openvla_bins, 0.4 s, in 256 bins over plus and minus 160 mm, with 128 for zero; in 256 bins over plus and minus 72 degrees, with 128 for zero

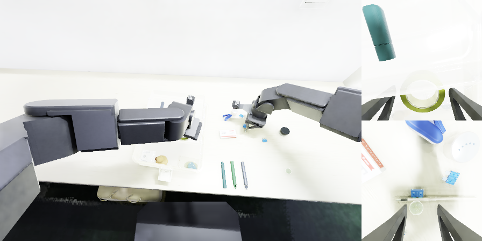R 306 11 706, 0 49 87, 40 -80 45, 43. L 11 42 613, 7 36 93, 94 28 -18, 76. Base. Camera 645, -1 -52 -86

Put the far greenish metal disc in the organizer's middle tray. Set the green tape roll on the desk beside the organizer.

131 134 130 127 129 128 112 128 128 128 128 128 128 199 128 128 128
